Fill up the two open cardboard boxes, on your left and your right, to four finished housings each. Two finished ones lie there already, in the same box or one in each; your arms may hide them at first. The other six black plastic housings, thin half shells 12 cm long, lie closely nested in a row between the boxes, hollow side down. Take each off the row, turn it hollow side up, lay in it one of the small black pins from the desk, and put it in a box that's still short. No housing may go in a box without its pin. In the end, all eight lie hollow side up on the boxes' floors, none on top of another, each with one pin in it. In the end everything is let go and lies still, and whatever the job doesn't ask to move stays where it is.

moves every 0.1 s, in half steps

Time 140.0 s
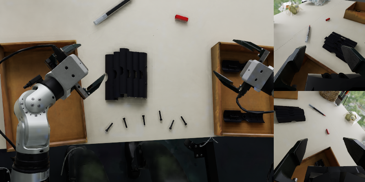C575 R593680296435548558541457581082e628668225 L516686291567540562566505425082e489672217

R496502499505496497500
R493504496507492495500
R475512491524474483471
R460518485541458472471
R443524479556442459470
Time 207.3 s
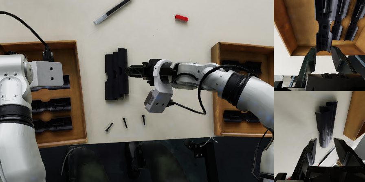C575 R542702288447583515416446500039e597639259 L479693277500600500513500401032e486628234

R503502505 L497494505
R503502503 L496498501
hold
hold
hold
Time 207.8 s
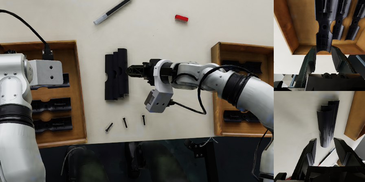C575 R542702288447584515415447499039e597639259 L478693277499600501513501401032e486628234

hold
hold
R487518505500496502500 L498520498
R474538509500492502500 L500540500
R477536511 L502550502
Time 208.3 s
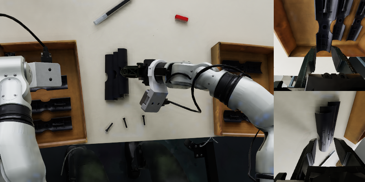C575 R539706288446583513416446496039e594642259 L477697276498600500513500401032e486630235

R489524512 L505548507
R498514510 L505544505
R498512502 L505540505
R500512498500500500492 L505532505
R503514495498500498492 L503524505
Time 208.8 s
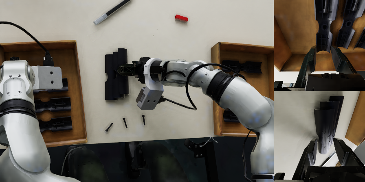C575 R537708290445583514416445496034e591645259 L478706277498600500512500401032e487635238

R503514495498500498493 L503514505
R502512492 L503510503
R502510492498500498484 L505506503500500498514
R502510492498500500485 L504504501500500498507
R502510492497500497490 L504502501
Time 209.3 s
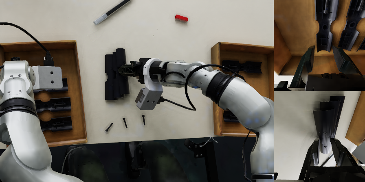C575 R537708290445582515417445496024e591645259 L478708277498600500512501401040e488636239

R504510493497500497490
R503508495497500497490
R503508495
R503508495
R503508495
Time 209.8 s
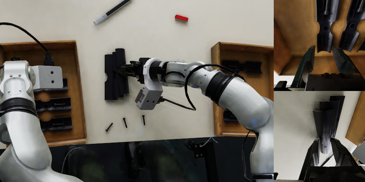C575 R537708290445582515417445495024e591645259 L478708278499600501512501401039e488636239

R503508497
R503508497
R503506495
R505506495
R503508495
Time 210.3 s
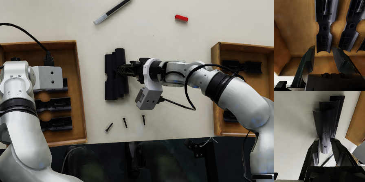C575 R537708290445582515417445495024e591645259 L478708277499600500513501401039e487636239

R505506497
R505506497
R505508495
R505508495
R503506495
R503506495
R505506497
R511484496 L508460500504502491500
R518464494 L516422501506504481500
R521440486482510519490 L548404504513512460500
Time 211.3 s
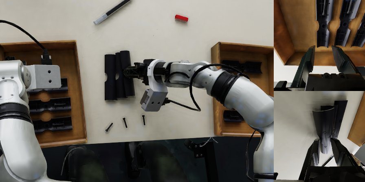C575 R541707288448584512415448497024e595643259 L479700277506600503512503401039e486633236

R516420485471520539490 L578412509519520443500
R515408477453530557490 L618436513526526426500
R511404468442532567490 L641452521532528417500
R513400468433536573490 L655464522534528411506
R512396472433536573490 L658460524537528408506
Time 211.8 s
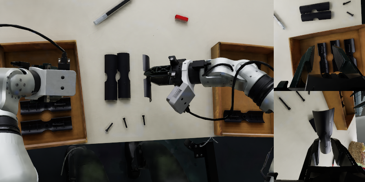C575 R550692283422562500444429543024e611641255 L504691277559580512500515401042e484635232

R513396476431536571490 L658456528539526406506
R517396479430536569490 L650452527539524406500
R516402485433534563490e551514462 L643450527539522408500
R517408487436532560490e545510461 L638448526540520409500e557620537
R507430497458522542490 L617450528535514426500e563604528
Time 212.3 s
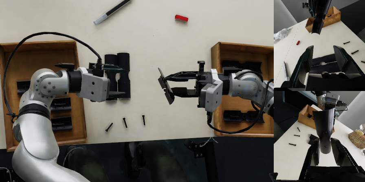C575 R556677277403525501488450586024e623644247 L539686279598520506498537407046e491654241

R499448504478514526490 L594454529529506443500
R496468507493506513490 L554464524519500469500
R498478510498506508490 L526480514509498486500
R498482510503504507490 L505490507505498497500
R498484510503504507490 L505492503
